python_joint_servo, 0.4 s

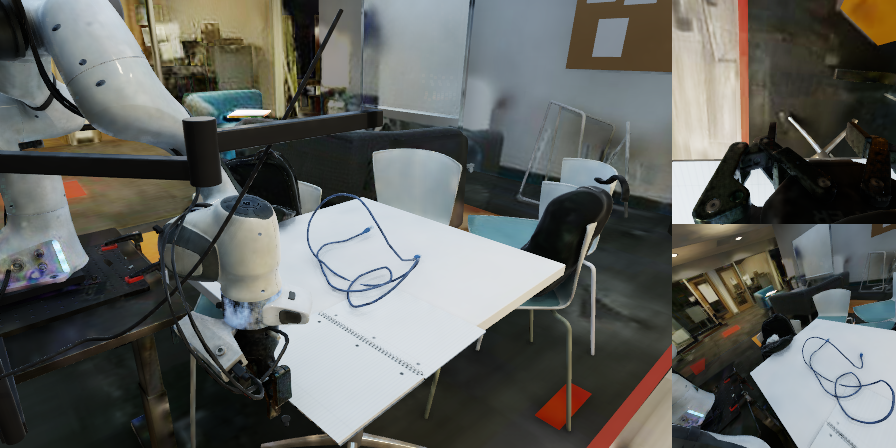R joints -85 45 11 -111 -16 153 -67, 174 -565 -8, -1 3 -100, -6 100 3, 79. Camera -108 -1094 534, 60 71 -37, 76 -65 -1
arm.servo_j([-1.487, 0.779, 0.196, -1.934, -0.284, 2.668, -1.168])
arm.gripper.move(0.079)

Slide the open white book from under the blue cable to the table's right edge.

arm.servo_j([-1.481, 0.781, 0.188, -1.930, -0.283, 2.698, -1.156])
